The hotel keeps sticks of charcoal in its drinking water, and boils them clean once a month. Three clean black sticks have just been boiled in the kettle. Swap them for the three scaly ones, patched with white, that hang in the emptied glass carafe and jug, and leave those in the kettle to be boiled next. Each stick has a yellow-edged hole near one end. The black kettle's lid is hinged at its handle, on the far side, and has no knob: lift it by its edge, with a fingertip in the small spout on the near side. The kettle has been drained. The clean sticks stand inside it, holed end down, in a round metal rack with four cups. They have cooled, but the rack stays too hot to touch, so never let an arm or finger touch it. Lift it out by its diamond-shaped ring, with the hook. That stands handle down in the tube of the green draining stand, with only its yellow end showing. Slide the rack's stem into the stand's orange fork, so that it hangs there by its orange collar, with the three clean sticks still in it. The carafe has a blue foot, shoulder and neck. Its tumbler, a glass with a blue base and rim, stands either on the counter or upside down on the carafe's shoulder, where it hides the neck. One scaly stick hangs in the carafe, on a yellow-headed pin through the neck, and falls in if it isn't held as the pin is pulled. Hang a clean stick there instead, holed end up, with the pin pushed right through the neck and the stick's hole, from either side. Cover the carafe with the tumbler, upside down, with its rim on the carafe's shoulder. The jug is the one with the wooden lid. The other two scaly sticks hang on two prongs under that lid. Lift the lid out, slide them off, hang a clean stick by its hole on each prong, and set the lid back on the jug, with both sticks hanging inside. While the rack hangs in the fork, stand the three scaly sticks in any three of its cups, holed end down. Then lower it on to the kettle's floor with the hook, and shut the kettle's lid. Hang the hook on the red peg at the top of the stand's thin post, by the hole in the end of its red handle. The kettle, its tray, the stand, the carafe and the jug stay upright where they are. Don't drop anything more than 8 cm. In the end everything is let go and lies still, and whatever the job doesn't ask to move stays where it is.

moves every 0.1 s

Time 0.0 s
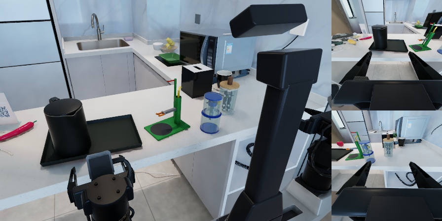C530 R610591412458503590590505542101 L459589347460501592592501540101

R502488505495502502494 L497483501492499504500
R504476509490503503495 L494467503484498509500
R501464517486504503490 L488452513476498511500
R497460522485504503492 L483451521470498512500
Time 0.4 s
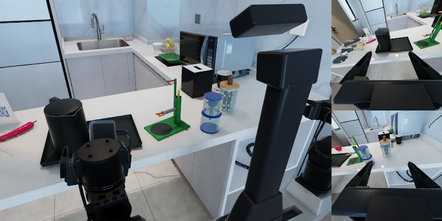C530 R612581417464513592593515534092 L457575349457513590589525539101

R491461530485505501489 L477454533467500512500
R483463533487504500493 L471459540466500511500
R476468537488506498490 L467469550465503510500
R471472539489507497492 L465475558465506510500
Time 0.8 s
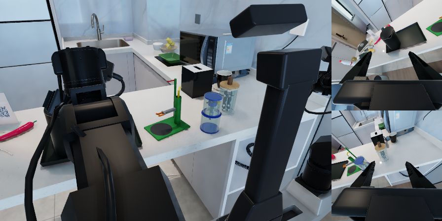C530 R609569429475527593596521519080 L449559359454535582582552524101

R455478537490502496489 L459488564464507509500
R455481538492507496492 L455498569464508509500
R444487535495506495489 L451513572463509509500
R438492532496505495492 L450525574463511508500
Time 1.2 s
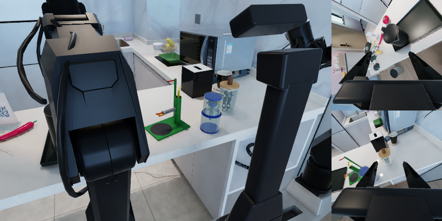C530 R590560445487538592598518507065 L435553383455561566571569485101

R431501526498504494489 L450541573462513507500
R428505522500504493493 L450553572462515506500
R422513513501503493490 L455562560469512503500
R420518507503503494492 L461565549477508501500
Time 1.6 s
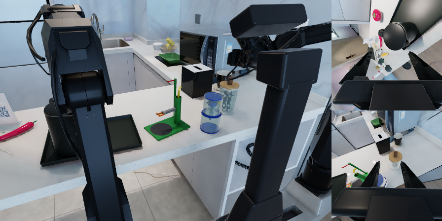C530 R563562453498537593599511498052 L420566405458577547558563448101

R417525496505502493489 L474552528487502498500
R417530489507501493492 L486533512494500498500
R418538478509499494489 L493512503
R421542471510499495492 L497504499
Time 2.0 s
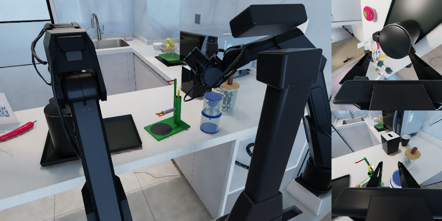C530 R533573449504526597600505494038 L415577410459581542558558442101

R426549465512498495489 L498503498
R430554462513498495493 L498502498
R456544482508499496495 L498501499
R479530504503500498500 L498501499
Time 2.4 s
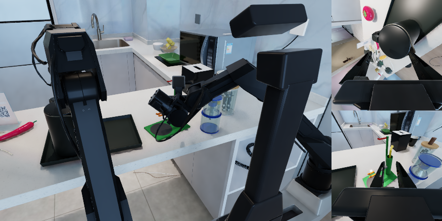C530 R511591439504512599600498496028 L415577410460582541558558442101

R498511522502503502500 L498502499
R504506528501503502500 L498502499
R504506521
R503505515500501501500
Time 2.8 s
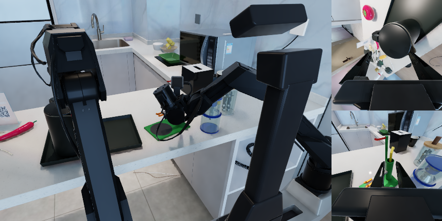C530 R512593449508510599600499492028 L415577410459582541558558443101

R501503507
R500502501
R499501499
R499501499
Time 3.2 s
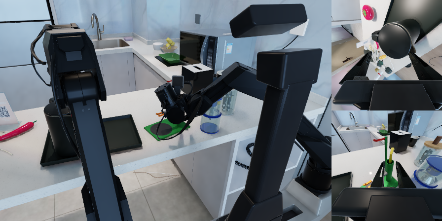C530 R512593450508510599600500492028 L415577410459582541558558442101

hold
L502502499500499500500
L504504498500498500500
L506504498500497500500
L505502500
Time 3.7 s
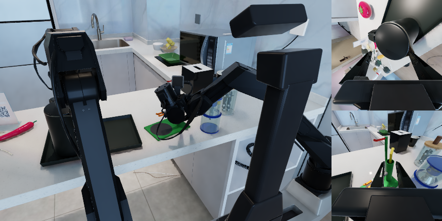C530 R512593450508510599600500492028 L415581409459583538560556443101

L503501502
L502500500
L502500500
L502501500
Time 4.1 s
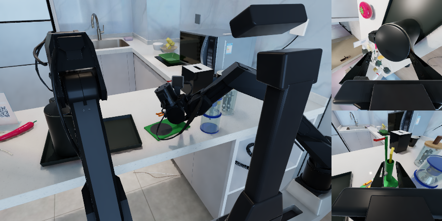C530 R512593450508510599600500492028 L414581410458582539560557444101

L500500500
L500500500
L500499500
L501498499
hold
L500497501
L498496503
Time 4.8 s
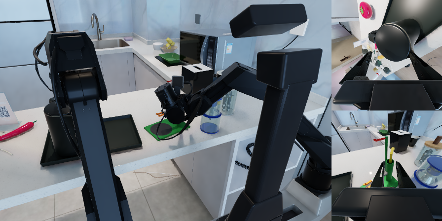C530 R512593450508510599600500492028 L414581410458582539560557444101

L499493502501501501500
L500489502502501502500
L500486501503500503500
L500483501504500503500
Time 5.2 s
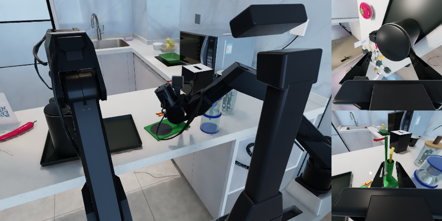C530 R512593450508510599600500492028 L414580410458582539559557443101

L500477503506500505500
L499471503507500507500
L499465503509500508500
L500462503510501508500
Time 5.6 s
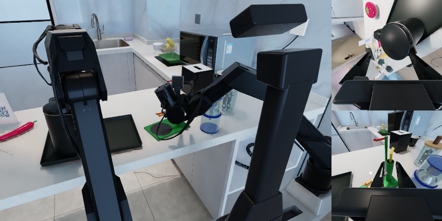C530 R512593450508510599600500492028 L413575411454578542557562446101

L503469500510501508500
L506477497509500507500
L508482495506500505500
L507483496505500504500
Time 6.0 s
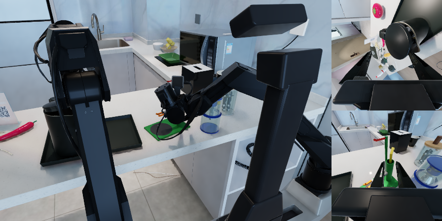C530 R512593450508510599600500492028 L414571410450573546552568449101

L504485498505500503500
L504486499505501502500
L504487499504501502500
L503488499504500502500
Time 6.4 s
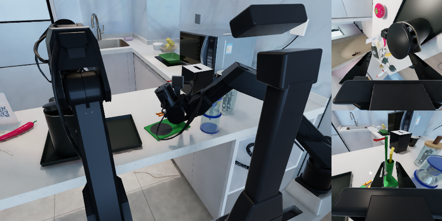C530 R512593450508510599600500492028 L414570410448572547551570450101

L503488499504500501500
L503488499503501501500
L503491499
L502495499
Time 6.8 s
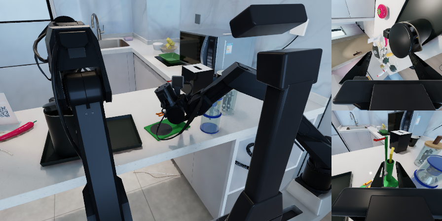C530 R512593450508510599600500492028 L415568410448570549551572452101

L502499499
hold
hold
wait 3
L502505498503500503500
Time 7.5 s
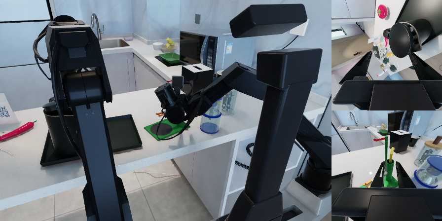C530 R512593450508510599600500492028 L415567410447569550550573453101

L504510496506500507500
L507513492507500508500
L508511491508500508500
L506508492506500506500
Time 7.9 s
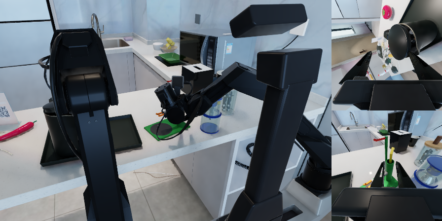C530 R512593450508510599600500492028 L417572409441558556542581460101

L505506494504500505500
L498501500503500504500
L494500505503500503500
L490499508503499503500
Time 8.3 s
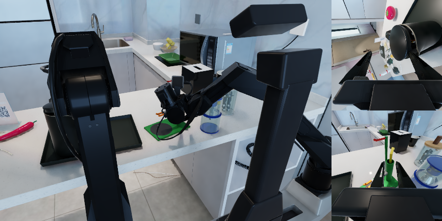C530 R512593450508510599600500492028 L417572409438552559538586464101

L488502508502499502500
L487492508
L486485508
L484473512500499501500
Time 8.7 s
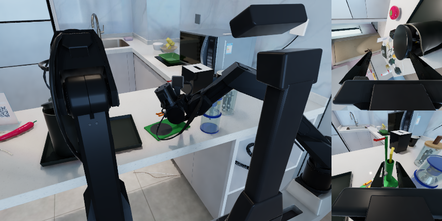C530 R512593450508510599600500492028 L415566411438550560536587465101

L481467515501499502500
L473467522503499504500
L468470528504499505500
L466487529503498505500
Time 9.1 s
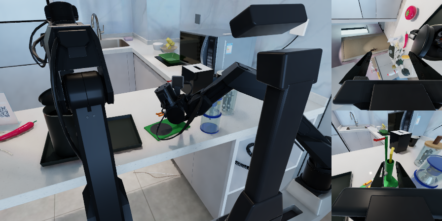C530 R512593450508510599600500492028 L407548418434540564529592473101

L468503529502499503500
L474514522500499501500
L479516516499499501500
L487513510
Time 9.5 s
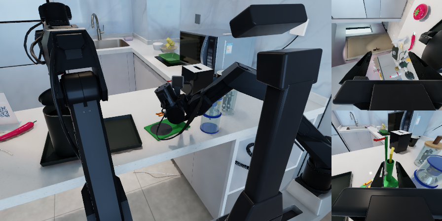C530 R512593450508510599600500492028 L400548424432536564526593475101

L492510506
L500511499498499498500
L506513493497499497500
L515522485504494487500
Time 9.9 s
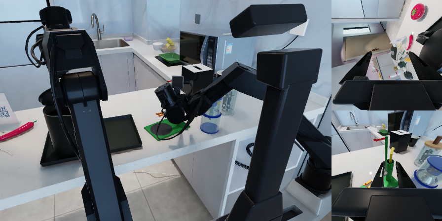C530 R512593450508510599600500492028 L401553423433540563532592476101

L523523479512489478500
L521524481518484471492
L516524485522480467492
L513528488522477466491
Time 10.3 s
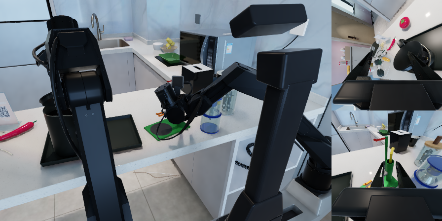C530 R512593450508510599600500492028 L408562417437551559570570515093

L513531488521476466495
L514530488520475467493
L514530486520474467495
L513524488516477474494
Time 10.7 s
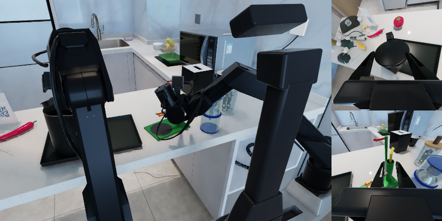C530 R512593450508510599600500492028 L413574412443562554578520559084

L510519489511481479500
L507512493507488487500
L504508495504493492500
L502505497502496496500
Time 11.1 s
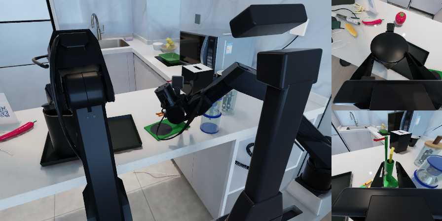C530 R512593450508510599600500492028 L415578410445566551569501572082

L501502499
hold
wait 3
L505499493502501502494
L510496487504502505494
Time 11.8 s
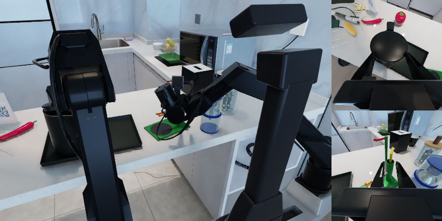C530 R512593450508510599600500492028 L417579408445565552569500573078

L515493482505503506491
L515489481506503506494
L513493483508502507483
L511498485509502509485
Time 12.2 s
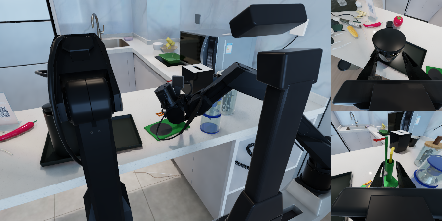C530 R512593450508510599600500492028 L421577403442555559571500570061

L508507489509502509476
L504512494509501509483
L502516497507500508476
L501519498506500507483
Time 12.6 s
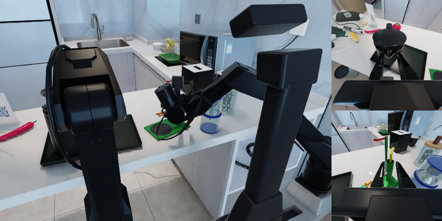C530 R512593450508510599600500492028 L423581401437540566572499569030

L496514503504500504492
L490511508
L486510513
L484511513
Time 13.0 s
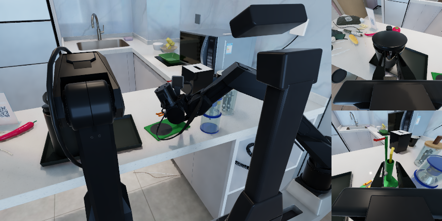C530 R512593450508510599600500492028 L421582403436536568572499569025

L487512511
L489511509
L492509506
L494508503
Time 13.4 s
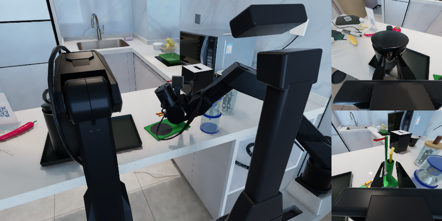C530 R512593450508510599600500492028 L419584405436536567572499569025

L495507502
L495507502
L495507502
L495507502
L496505501
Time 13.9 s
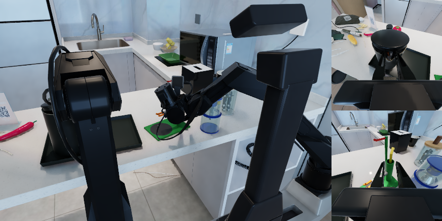C530 R512593450508510599600500492028 L418585406436537567572500569025

L498503501
L499502500
hold
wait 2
L503499497499500499500
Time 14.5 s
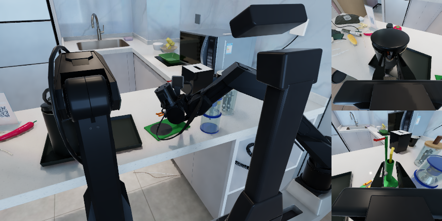C530 R512593450508510599600500492028 L418585406436538567572500569025

L507497494497500497500
L509495492497500497500
L510490491498500497500
L508489494495501493493
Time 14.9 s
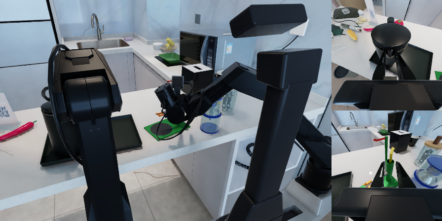C530 R512593450508510599600500492028 L419587403438547563571501570024

L505491497491501489493
L502490499489500488489
L500490500489500489492
L500496502488500488492
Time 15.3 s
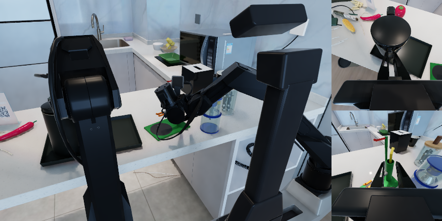C530 R512593450508510599600500492028 L421585402447566554572501569010

L500499502487499487495
L499500502490500489493
L499500503493500492500
L499501501496499496500
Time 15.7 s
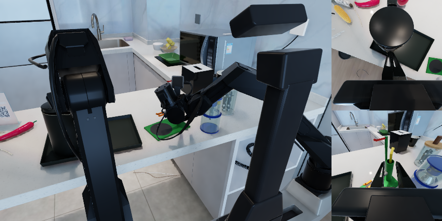C530 R512593450508510599600500492028 L420584402456578545572500570000

hold
hold
L502499499
L502499499
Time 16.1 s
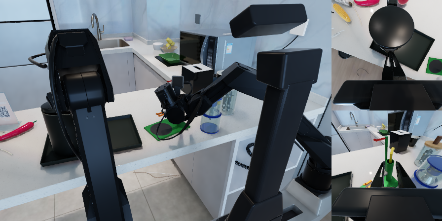C530 R512593450508510599600500492028 L420585403457579544571500570000

hold
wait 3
L501499500497501497500
L500500500494501494500
L498503503491501492500
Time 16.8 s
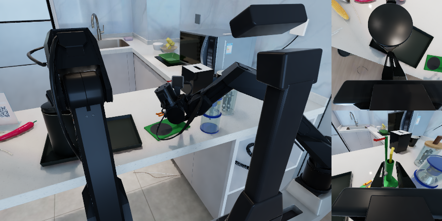C530 R512593450508510599600500492028 L421583402462583540572499569000

L497507503488501490500
L496508504490501491500
L495508504493500493500
L495510503496500496500
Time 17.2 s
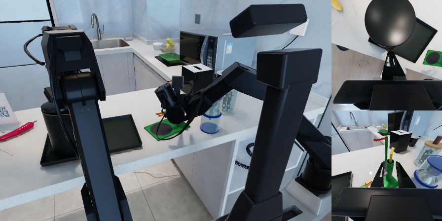C530 R512593450508510599600500492028 L421584403471590532573499569000

L495511504
L495511503
L496511503
L496511502
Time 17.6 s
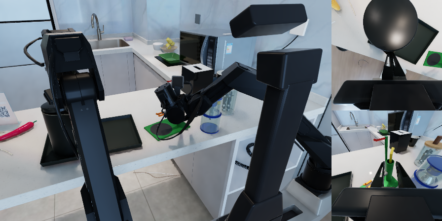C530 R512593450508510599600500492028 L420587404471591531573499569000

L496511502
L497508501
L498506500
L501503498
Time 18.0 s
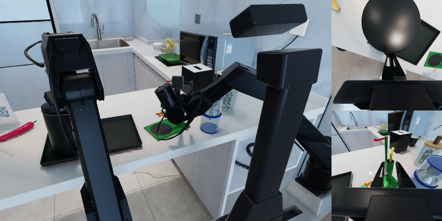C530 R512593450508510599600500492028 L419588404472591531573499569000

L504502496
L506501494
L508500491
L511498490
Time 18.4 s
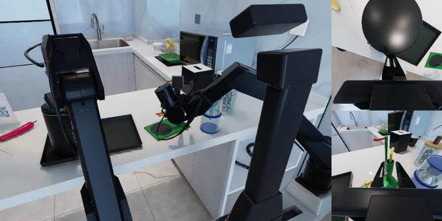C530 R512593450508510599600500492028 L419589404471590532572499569000

L512498489
L510499491
L507499493
L505500495
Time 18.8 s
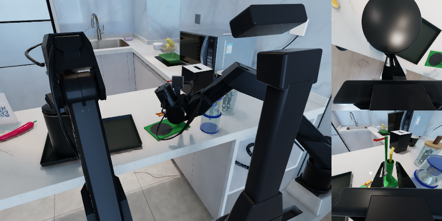C530 R512593450508510599600500492028 L421589402471590532572499569000

L505500495
L505500495
L505500495
L504500496
L503500498
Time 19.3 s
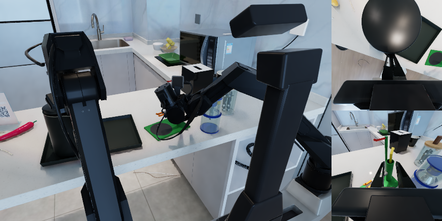C530 R512593450508510599600500492028 L422589401471591531572499569000

L502500499
hold
hold
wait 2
L499500501505500505500
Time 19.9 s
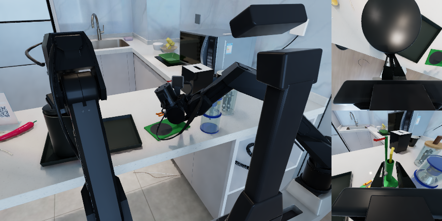C530 R512593450508510599600500492028 L422589401471590531573500569000

L498500502510501510500
L498497501513501513500
L499495500514501513500
L499494501514500513500
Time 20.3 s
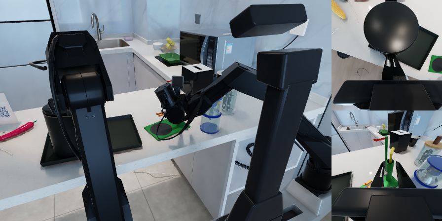C530 R512593450508510599600500492028 L421590402459581543573500568000

L498494501514500513500
L498490502514501513500
L497486502515500513500
L496479504515500513500
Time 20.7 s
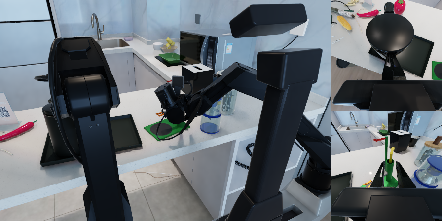C530 R512593450508510599600500492028 L420589403448564557574501567000

L495473505515500513500
L491464508514499511500
L487458510512499509500
L483454514511499508500
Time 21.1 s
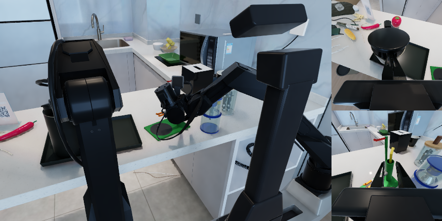C530 R512593450508510599600500492028 L419581405443552564575501567000

L481455516510498507500
L483466513507498506500
L486478510505498504500
L489491507503498502500
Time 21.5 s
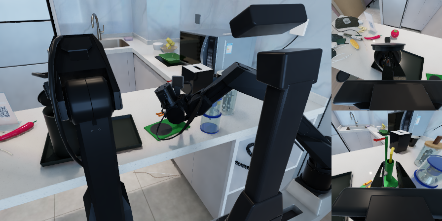C530 R512593450508510599600500492028 L416570409440544567574500567000

L491496505502498502500
L492497503
L492497503
L492497504
L492497503
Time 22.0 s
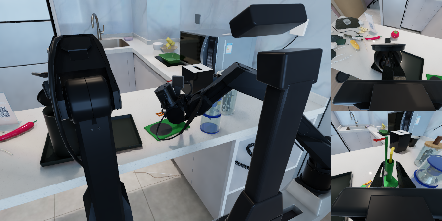C530 R512593450508510599600500492028 L415569409439543567574500567000

L494498502
L496499501
L498499501
hold
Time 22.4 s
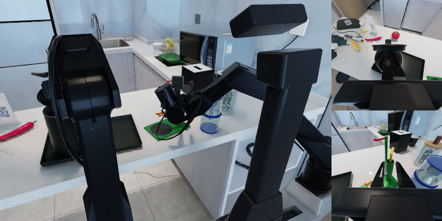C530 R512593450508510599600500492028 L414569410438542567574500568000

hold
hold
L495495504
L490490509
L484486516501499501500
